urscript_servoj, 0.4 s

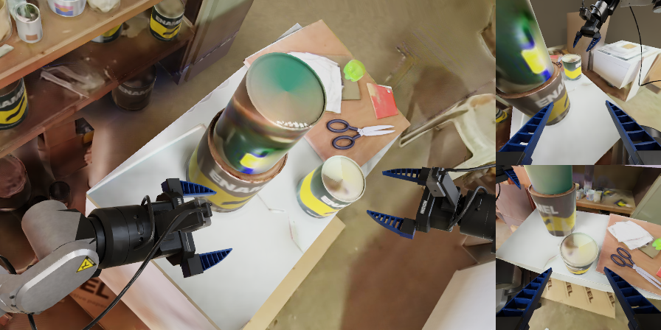R joints -51 -67 32 -59 57 -76 10, 487 -267 146, 25 74 -63, 95 -32 0, 102. L joints 3 58 -5 -135 -91 -40 -52, 330 81 169, 42 -83 -37, -89 -45 0, 102. Camera 89 239 938, 42 -23 -88, 15 -94 31
servoj([-0.8919, -1.1740, 0.5615, -1.0307, 0.9997, -1.3335, 0.1745]) # right
rq_move(1) # right
servoj([0.0480, 1.0172, -0.0856, -2.3582, -1.5834, -0.7007, -0.9008]) # left
rq_move(0) # left

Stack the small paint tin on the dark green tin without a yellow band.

servoj([-0.9364, -1.1734, 0.6912, -0.9948, 0.9544, -1.2891, 0.1304]) # right
rq_move(0) # right
servoj([0.0372, 0.9704, -0.1764, -2.3808, -1.7472, -0.6800, -0.9806]) # left
